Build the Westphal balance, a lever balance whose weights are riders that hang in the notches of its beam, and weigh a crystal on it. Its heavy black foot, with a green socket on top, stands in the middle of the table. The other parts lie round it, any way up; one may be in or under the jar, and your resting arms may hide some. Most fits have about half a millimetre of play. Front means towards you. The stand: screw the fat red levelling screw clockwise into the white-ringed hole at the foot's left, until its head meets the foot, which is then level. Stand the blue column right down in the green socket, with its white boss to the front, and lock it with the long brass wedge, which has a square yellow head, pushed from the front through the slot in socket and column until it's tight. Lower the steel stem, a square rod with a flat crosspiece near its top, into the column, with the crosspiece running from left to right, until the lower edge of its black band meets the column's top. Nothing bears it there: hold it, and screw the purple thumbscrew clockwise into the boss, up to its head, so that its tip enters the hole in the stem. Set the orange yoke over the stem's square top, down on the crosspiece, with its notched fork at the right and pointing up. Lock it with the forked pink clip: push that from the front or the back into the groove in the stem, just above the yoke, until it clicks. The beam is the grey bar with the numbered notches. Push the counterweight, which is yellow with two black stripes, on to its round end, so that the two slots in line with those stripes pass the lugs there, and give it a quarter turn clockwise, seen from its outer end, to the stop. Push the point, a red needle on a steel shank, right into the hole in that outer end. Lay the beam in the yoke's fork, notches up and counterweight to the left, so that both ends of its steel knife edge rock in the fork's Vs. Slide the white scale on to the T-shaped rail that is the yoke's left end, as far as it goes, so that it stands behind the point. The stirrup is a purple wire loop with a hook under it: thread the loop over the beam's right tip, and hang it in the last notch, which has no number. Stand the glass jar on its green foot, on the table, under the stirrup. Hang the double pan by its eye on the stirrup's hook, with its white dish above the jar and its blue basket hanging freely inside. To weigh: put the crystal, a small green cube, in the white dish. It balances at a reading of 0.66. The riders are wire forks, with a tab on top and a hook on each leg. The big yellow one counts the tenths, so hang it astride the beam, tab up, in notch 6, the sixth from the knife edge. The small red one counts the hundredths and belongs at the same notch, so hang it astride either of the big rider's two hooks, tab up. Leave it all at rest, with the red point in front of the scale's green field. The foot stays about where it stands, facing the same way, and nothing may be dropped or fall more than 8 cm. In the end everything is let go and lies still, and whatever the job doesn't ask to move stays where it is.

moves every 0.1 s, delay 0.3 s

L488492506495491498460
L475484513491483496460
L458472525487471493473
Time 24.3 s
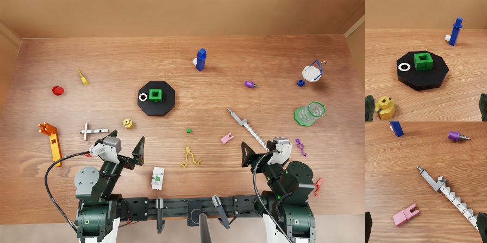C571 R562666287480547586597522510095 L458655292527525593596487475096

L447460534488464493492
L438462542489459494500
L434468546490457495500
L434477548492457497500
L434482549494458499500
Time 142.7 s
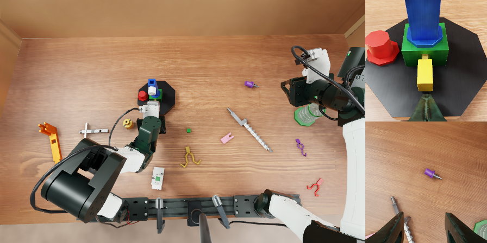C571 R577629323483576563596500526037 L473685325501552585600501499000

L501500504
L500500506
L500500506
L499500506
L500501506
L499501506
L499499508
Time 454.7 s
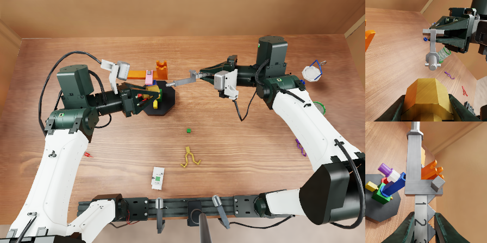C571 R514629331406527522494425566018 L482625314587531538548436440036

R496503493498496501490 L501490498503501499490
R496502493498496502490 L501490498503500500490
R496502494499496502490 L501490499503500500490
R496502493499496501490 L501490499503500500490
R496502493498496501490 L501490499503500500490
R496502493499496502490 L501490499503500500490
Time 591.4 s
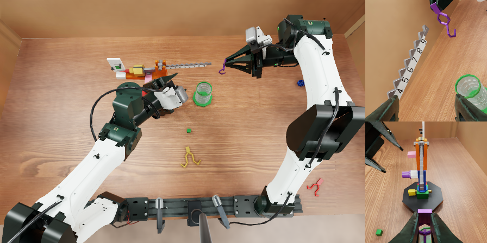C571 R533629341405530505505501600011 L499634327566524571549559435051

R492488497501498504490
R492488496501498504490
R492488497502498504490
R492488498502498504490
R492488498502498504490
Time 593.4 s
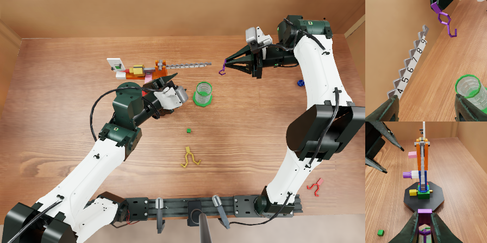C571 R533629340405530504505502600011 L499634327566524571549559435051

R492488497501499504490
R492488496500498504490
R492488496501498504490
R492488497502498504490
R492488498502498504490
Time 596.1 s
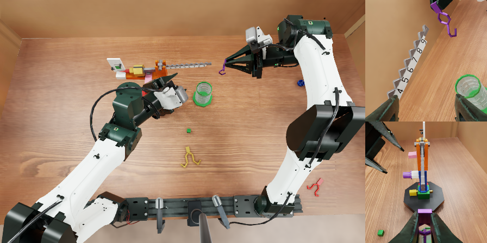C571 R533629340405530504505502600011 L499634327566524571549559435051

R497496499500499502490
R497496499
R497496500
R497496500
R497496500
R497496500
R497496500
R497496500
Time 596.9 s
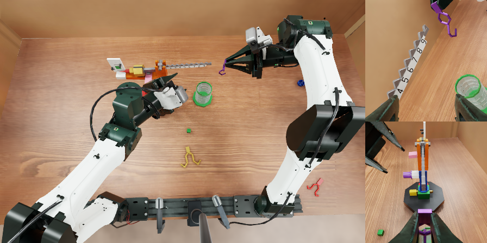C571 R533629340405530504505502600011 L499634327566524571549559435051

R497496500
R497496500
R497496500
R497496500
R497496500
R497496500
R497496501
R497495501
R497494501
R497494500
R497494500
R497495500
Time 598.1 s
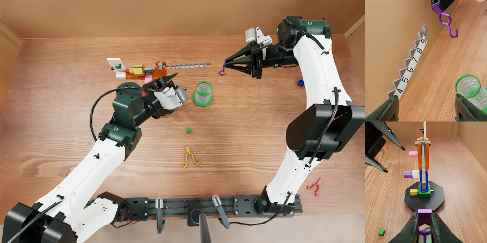C571 R533630340405530504505502600011 L499634327566524571549559435051

R497495500
R497495500
R497495500
R497495500
R498495500
R498496500
R498497500
R498499500
hold
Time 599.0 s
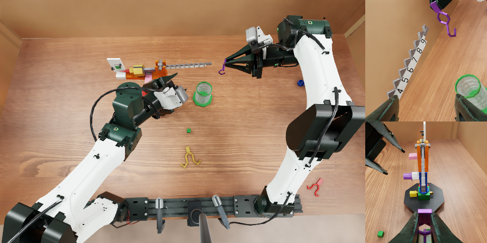C571 R533629340404529504505502600011 L499634327566524571549559435051

R497497499
R496495499501500501490
R494493499501499502490
R494492498
R495493498
R497494498
R498495499
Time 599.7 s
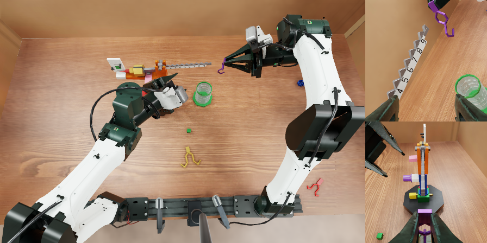C571 R532628340404528504504501600011 L499634327566524571549559435051

R498496499
R498496499
R498496499
R498496498
R498496499
R498496499
R498496499
R498496499
R498496499
R499496499
R499497499
R500497499
R500498499
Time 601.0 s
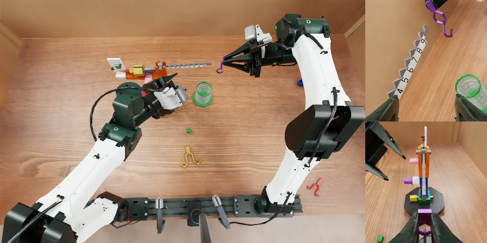C571 R531627340404527503504501600011 L499634327566524571549559435051

R500498499
R500498499
R500498499
R500498499
R500498499
R500498499
R500498499
R500498499
R500498499
R497495499501500500490
R494493499501499500490
R491491498
R490490499
R493493499
R494493498
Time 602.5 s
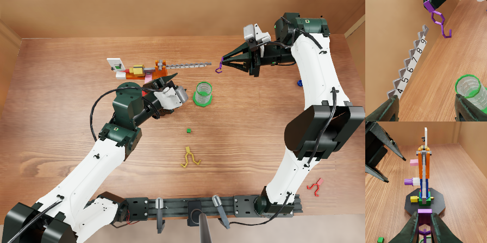C571 R530626340404527503503502600011 L499634327566524571549559435051

R494494497
R495494495
R494496493
R493497494
R494498494
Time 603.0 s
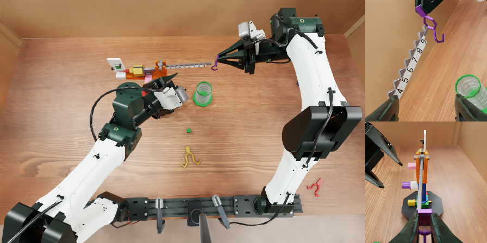C571 R526625342404527503503500600011 L499634327566524571549559435051

R497498493
R500498494
R501498495
R501498495
R501498495
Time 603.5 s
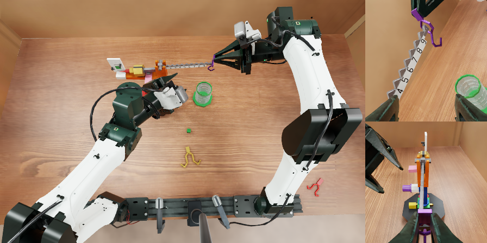C571 R524625341404526502503501600011 L499634327566524571549559435051

R501498495
R501498495
R501497496
R501498497
R501499497
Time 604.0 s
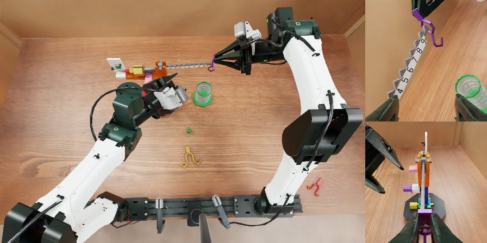C571 R524625341404526502503502600011 L499634327566524571549559435051

R501499497
R501499497
R501499497
R501499497
R501499497
R501499497
R501499498
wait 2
R501502501
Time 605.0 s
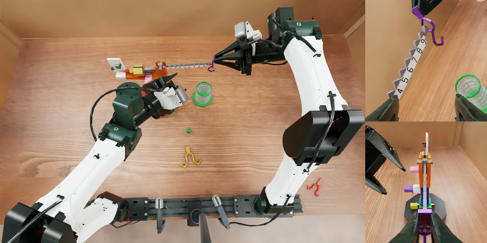C571 R524625340404526502503501600011 L499634327566524571549559435051

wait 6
R498501501
R495501501
R494501500
R491501497
R489500497
R490499496
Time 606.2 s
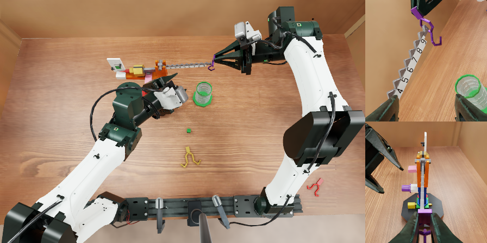C571 R524625341404527503503499600011 L499634327566524571549559435051

R492499496497499500490
R492500495497499500490
R493500496
R493500495
R493500495
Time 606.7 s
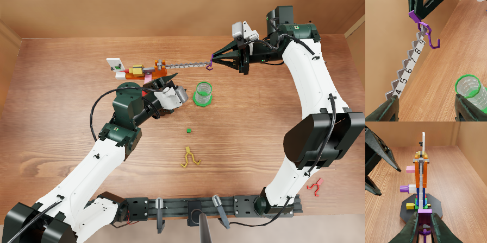C571 R523625342404527505504499600011 L499634327566524571549559435051

R493500495
R493500496
R493500496
R493500496
R494500496
R494500497
R494500497
R494500497
R494500497
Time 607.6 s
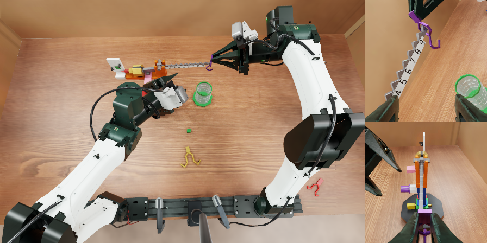C571 R522625341404528504505500600011 L499634327566524571549559435051

R494500497
R494500497
R495500497
R495500497
R496500498
R496501498
R496501498
R496501498
R496501498
R496501498
R496501498
R496501498
R497501498
R497501498
R497501499
R497501499
R494500498
R491499497
R491499496
R492500496
R492501496
R493501496
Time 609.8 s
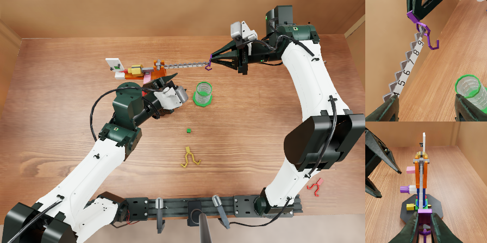C571 R522624341404528505505499600011 L499634327566524571549559435051

R492501496
R492500496
R493500496
R493501496
R493500496
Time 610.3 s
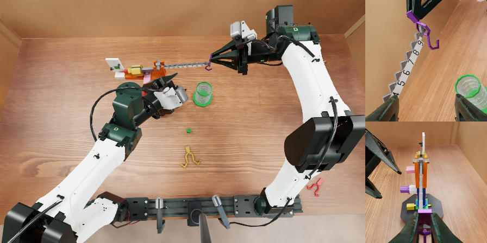C571 R522624341404528506506500600011 L499634327566524571549559435051

R493501496
R493501496
R493501496
R493500496
R493501496
R492500496
R491499496
R492499496
R492499496
R492499496
R492499496
R492499497
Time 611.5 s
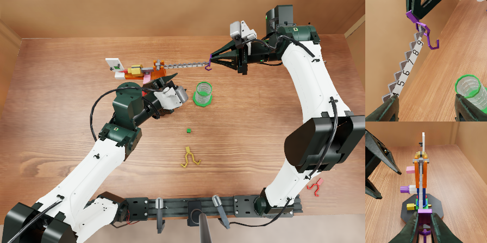C571 R521624341404528506506500600011 L499634327566524571549559435051

R492499496
R492499497
R492499497
R492499497
R492499497
R492499497
R492499497
R492499497
R493499497
R494499496
R494499497
R495499497
R496499497
R497499498
R497498498
R498498499
R499498500
R499498501502498502490
R500497502502498502490
R501498502
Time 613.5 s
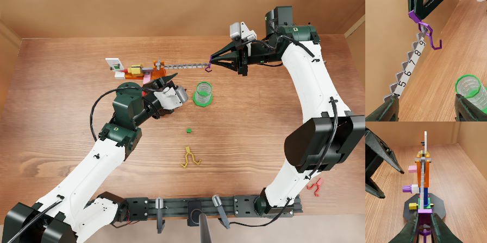C571 R521625340404529505505501600011 L499634327566524571549559435051

R502498503
R502499504
R503499505
R504499506
R504499507
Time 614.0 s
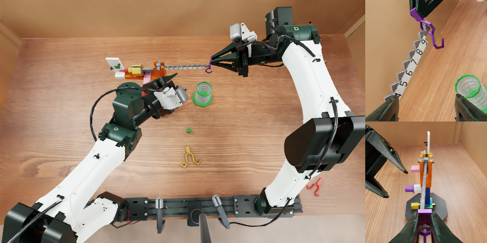C571 R522624339404529503504501600011 L499634327566524571549559435051

R506500508
R508502509
R509502509
R512502510
R514502511
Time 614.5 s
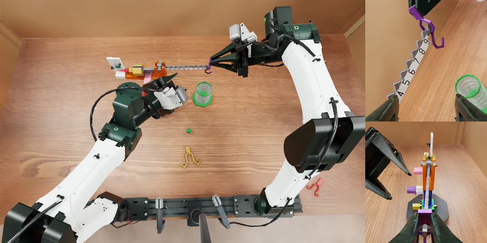C571 R521623337404529502502500600011 L499634327566524571549559435051

R516502512502502502490
R517501512502502502490
R520501512501502502490
R522501513502503502490
R520502514504503503490
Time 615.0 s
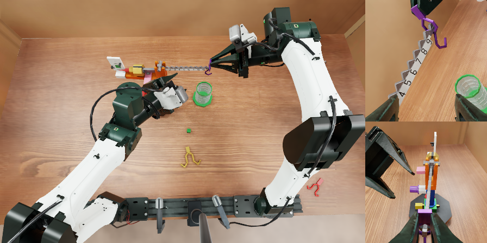C571 R521624336404529500500501600011 L499634327566524571549559435051

R516502513503503503490
R514502512501503502490
R514503512500503502490
R514503512500503502490
R514503512501503502490
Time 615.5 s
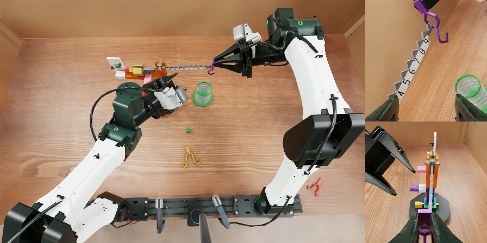C571 R523623336404529500500500600011 L499634327566524571549559435051

R514504513500503502490
R514504513500503502490
R514504513500503502490
R514504513500503502490
R514504513500503502490
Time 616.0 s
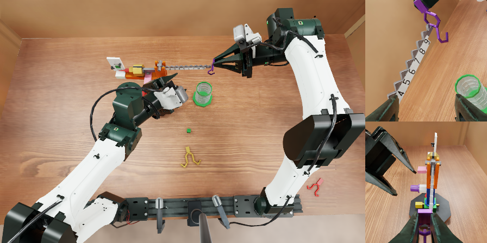C571 R523623336404529500500500600011 L499634327566524571549559435051

R514504513500504501490
R514504513500504501490
R514504512499504501490
R514504512499504501490
R514504512499504501490
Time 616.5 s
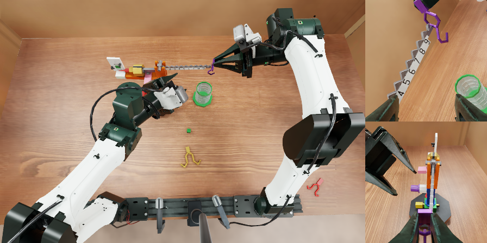C571 R523623336404528499499500600011 L499634327566524571549559435051

R514504512499504501490
R514504512499504501490
R514504512499503501490
R512504511499503501490
R509504510
R508503508
R508504507
R508503507
R508503507
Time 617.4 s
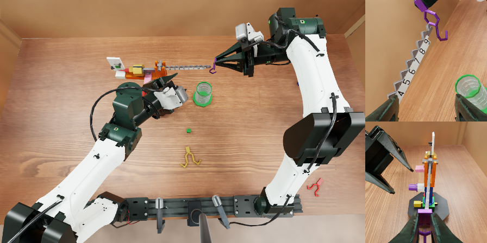C571 R525623337404528501501500600011 L499634327566524571549559435051

R508504507
R508504507
R508504507
R508503507
R508504507
R507504507
R504503504
R502502502500500501490
R502502501
R502502501
R502502502
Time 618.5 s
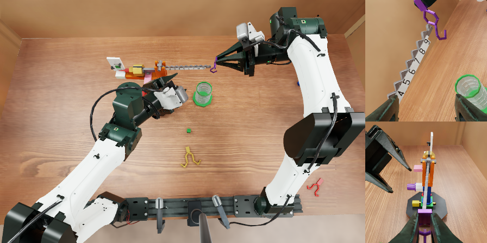C571 R525623338404528502501499600011 L499634327566524571549559435051

R502502502
R502502502
R502502502
R502502502
R502502502
R502502502
R502501502
R502500501
R502499501
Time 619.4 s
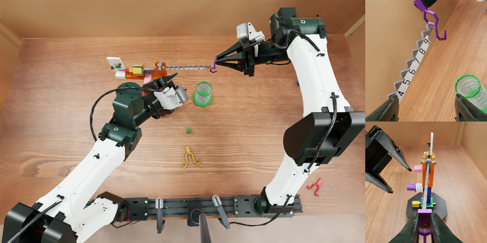C571 R525623338404528501501499600011 L499634327566524571549559435051

R502499501
R502499501
R502499501
R502499501
R502499501
R502499501
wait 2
R502500503
R504501505500501500490
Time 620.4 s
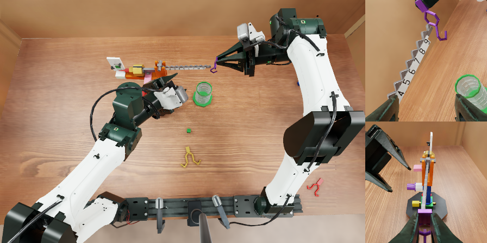C571 R526624338404528501501500600011 L499634327566524571549559435051

R504502504
R502502502
hold
hold
hold
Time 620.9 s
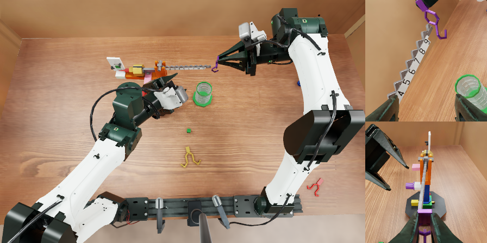C571 R527624339404528502502500600011 L499634327566524571549559435051

R498501499
R496501498498499500490
R494502496
R492502496498498499490
R491502494497498499490
R490503494497498499490
R491503495497498499490
R491503495497498499490
R493503496
R493503496
R493502496
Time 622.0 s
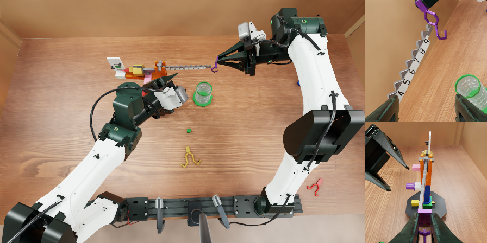C571 R526624339404528502502500600011 L499634327566524571549559435051

R493503496
R493502496
R493502496
R493503496
R493503496
R493502496
R493503496
R493503496
R493503496
R493503496
R493503496
R493503496
R493502496
R493502496
R494502497
R496502497
R496502497
R496502497
R496503497
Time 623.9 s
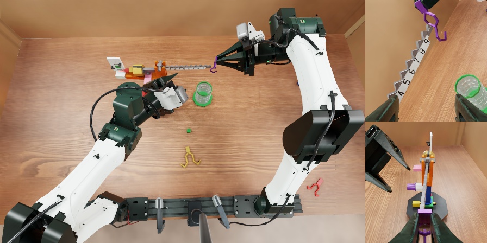C571 R525624339404528501501501600011 L499634327566524571549559435051

R496503497
R496502497
R496502497
R496503497
R496502497
R496502497
R496502497
R496502497
R496503497
R497502498
R499502498
R499502499
R500502499
R500502499
R499502499
R499502499
R500502499
R500502499
R499502499
R499502499
R500502499
R498503498
R497503498
R495504496499499498490
R495502496
R496501497
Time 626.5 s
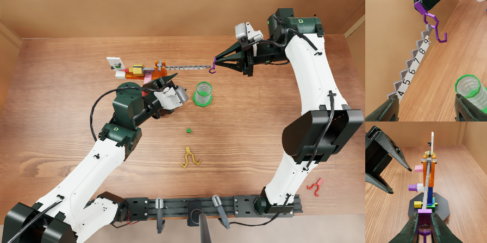C571 R524624338404528500501503600011 L499634327566524571549559435051

R498501498
R500500498
R500500497
R500500498
R500500498
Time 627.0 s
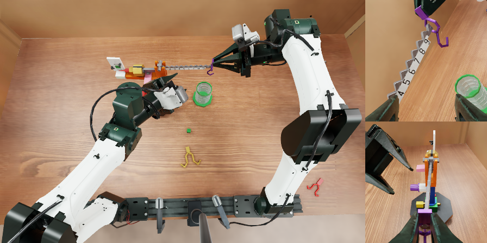C571 R523625338404528499500504600011 L499634327566524571549559435051

R500499498
R500499498
R500499498
R500499498
R500499498
R500499498
R500499498
R500499498
R500498498
R499497498
R499496498
R500495497
R500495498
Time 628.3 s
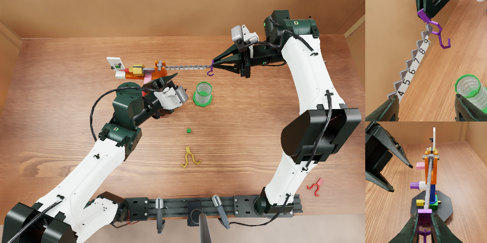C571 R523626338404529499500504600011 L499634327566524571549559435051

R500495498
R500495498
R500495498
R500495498
R500495498
R500495498
R500495498
R500495498
R500495498
R500495498
R500495498
R500495499
R500497499
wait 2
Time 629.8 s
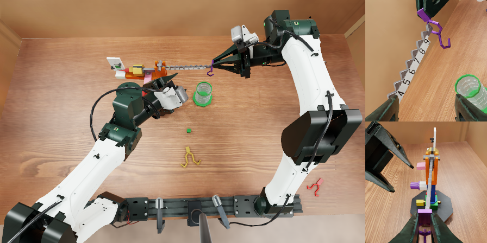C571 R523626337404529499500503600011 L499634327566524571549559435051

hold
R500498501
R500496501500500502490
R500496502
R500497501
R500496501
R500496501
R500497501
R500496502
R500497501
R500496501
R500497501
R500496501
R500497501
R500497502
R500497501
R500496501
R500496501
R500497501
R500496501
R500496501
R500496501
R500497501
R500497501
R500497501
R500497501
R500497501
R500497501
R501498502
R501499502
R501499502
R501499502
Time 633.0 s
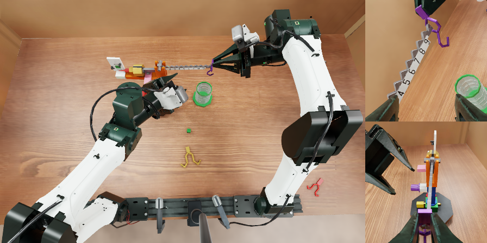C571 R523625337404528499500503600011 L499634327566524571549559435051

R501499502
R501499502
R501499502
R501499502
R501499502
R501499502
R501500502
R501502502
R501502502
R501502502
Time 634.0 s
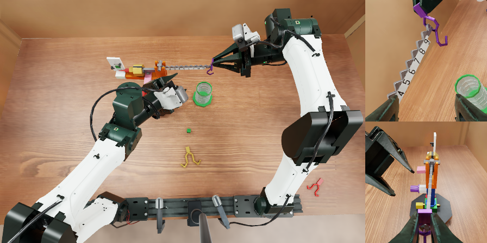C571 R523624337404528499500502600011 L499634327566524571549559435051

R501502502
R501502502
R501503501
R501503501
R501503501
R501503501
R501503501
R501503501
R501503501
R501503501
R501503501
R501503501
R501503501
R500503501
R500503501
R500503501
R500503501
R500503501
R501503501
R501503501
R500503501
R500503501
R500503501
R500503501
R500503501
R501503501
R501503501
R500504501499500499490
R500505501
R500505501
R501505501
R499505501
R498505502499499498490
R496506501
R495506502
R494508502
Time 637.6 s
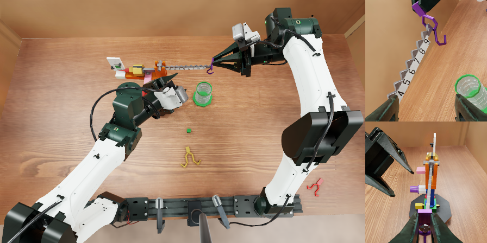C571 R523623337404528499500502600011 L499634327566524571549559435051

R492509501
R493509501
R493509499497499498490
R493509498497498498490
R493509498498498498490
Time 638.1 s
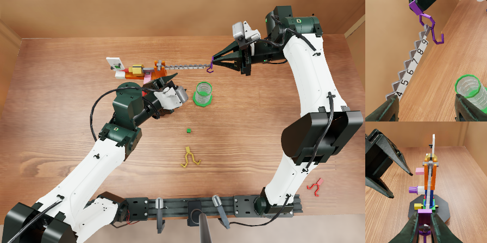C571 R522623338404528500500501600011 L499634327566524571549559435051

R493509499
R493509499
R494509499498498498490
R493509499498498498490
R493509500
R494509500
R494509500
R494509500
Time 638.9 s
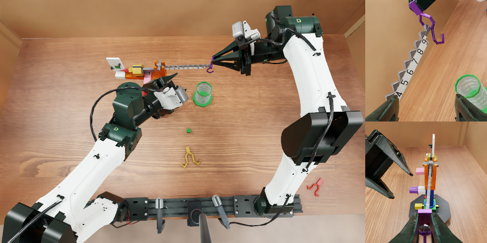C571 R522623338404528499500502600011 L499634327566524571549559435051

R494509500
R493509500
R494509500
R500500500500500500490
R500500500
R503499501
R503500500
R503500499
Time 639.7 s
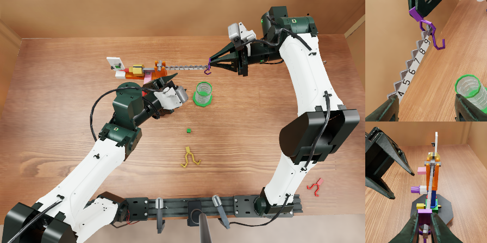C571 R520624337404529497498503600011 L499634327566524571549559435051

R503500498
R503502498498500500490
R503504498
R503504500
R503503502
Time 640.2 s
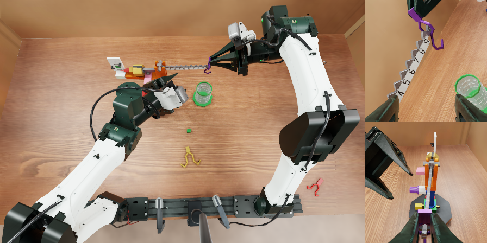C571 R520624338404529498498502600011 L499634327566524571549559435051

R503503502
R503503502
R503503502
R503503502
R502503502
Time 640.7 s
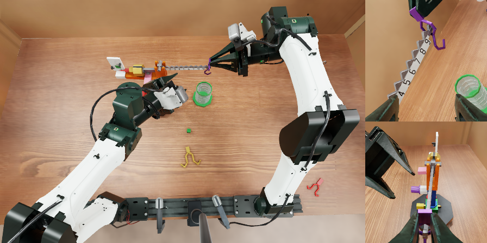C571 R521624337404529497498502600011 L499634327566524571549559435051

R502502501
R502502501
R502502501
R502502501
R502502501
R502502501
R501502501
R501501501
R502502501
R502501501
R502502501
R502501501
R502501501
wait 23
R499501500
R497501501501500500490
R497501501
R497501500
R497501498
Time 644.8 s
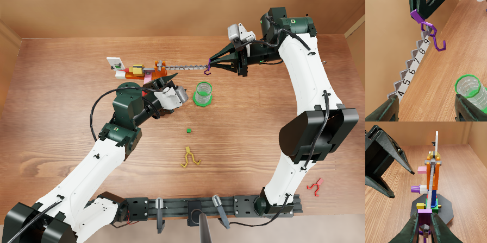C571 R520625337404529497498502600011 L499634327566524571549559435051

R497501498
R497501498
R497501498
R497501498
R497501498
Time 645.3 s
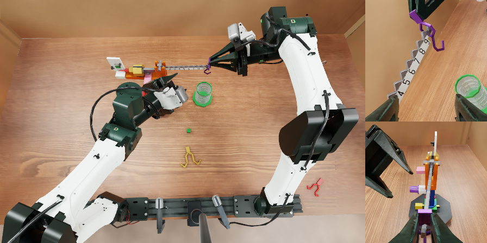C571 R520624338404529498498502600011 L499634327566524571549559435051

R497501498
R498501498
R499499498
R499498498
R499498499
R499498499
R500498498
